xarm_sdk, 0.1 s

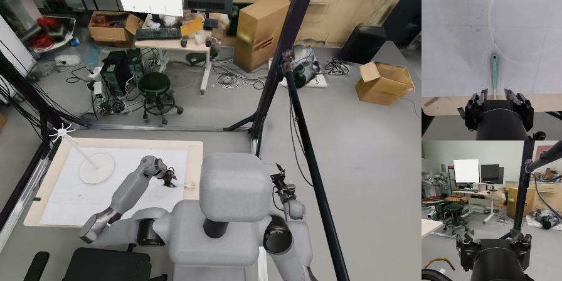R 422 -332 146, 93 24 -26, 25 -97 1, 88. L 336 219 40, 7 -31 -95, 100 2 6, 43. Camera -138 25 1280, 54 -1 -84, 2 -100 2
right.set_servo_cartesian([422.1, -332.4, 146.1, 177.6, -74.6, 16.9])
right.set_gripper_position(850)
left.set_servo_cartesian([336.4, 218.9, 40.0, 176.1, 17.9, 89.8])
left.set_gripper_position(412)

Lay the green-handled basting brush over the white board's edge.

left.set_servo_cartesian([336.5, 224.0, 68.6, 171.8, 17.8, 88.5])
left.set_gripper_position(426)
